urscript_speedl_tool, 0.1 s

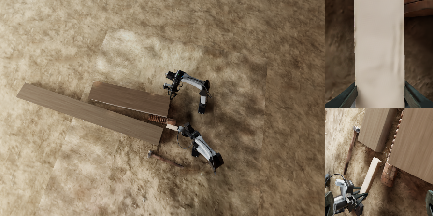R 72 1071 340, -37 57 -74, -14 75 65, 98. L 216 1268 23, -30 94 14, 31 -4 95, 43. Camera 1339, 0 98 21, 100 0 0

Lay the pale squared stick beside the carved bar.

speedl(in_tool([0.000, 0.000, 0.000, 0.00, 0.00, 0.00]), a=5) # right
rq_move(0) # right
speedl(in_tool([-0.008, 0.000, 0.014, 0.00, 0.00, 0.00]), a=5) # left
rq_move(255) # left
